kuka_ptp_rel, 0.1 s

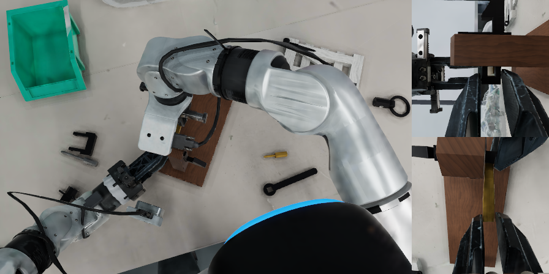R joints -114 -12 116 40 42 -12 72, 292 35 99, -12 1 -99, 54 84 -6, 11. L joints -53 72 -94 1 39 -20 55, 250 73 92, 39 -92 0, -2 -1 -100, 16. Camera 91 48 675, 27 -8 -96, -30 -95 0

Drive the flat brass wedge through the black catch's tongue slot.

R: PTP_REL {A1 0.00, A2 -0.32, A3 0.10, A4 -0.73, A5 0.01, A6 0.32, A7 -0.34}
R: GRIP(0.0)
L: GRIP(0.0)
